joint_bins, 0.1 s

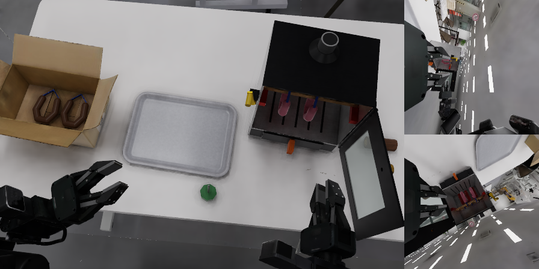R joints 23 -35 36 -122 35 36 -29, 363 -182 177, 99 0 -16, 14 -47 87, 19. L joints 164 131 95 -70 95 -78 -61, 316 209 205, 51 -79 35, -86 -49 14, 37. Camera 153 21 894, 37 6 -93, 17 -99 0

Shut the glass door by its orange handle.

138 120 120 125 113 110 126 47 128 128 128 128 128 128 128 90
